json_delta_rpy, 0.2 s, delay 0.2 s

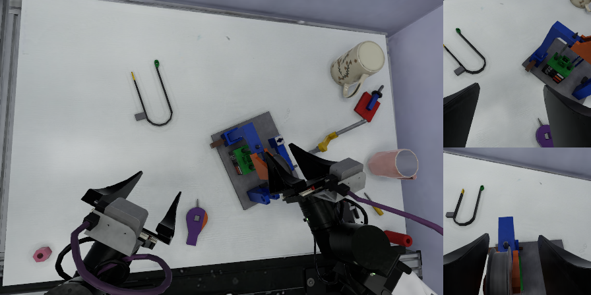R 342 -33 239, 93 34 -15, 34 -94 -5, 54. L 284 203 249, 85 -48 -20, -45 -87 19, 72. Camera 297 199 700, 12 -23 -97, -2 -97 23

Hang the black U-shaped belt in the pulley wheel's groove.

{"right": {"position": {"x": -18.4, "y": -6.9, "z": -1.5}, "rotation": {"roll": -0.6, "pitch": 0.7, "yaw": 0.4}, "grip": 0.67}}
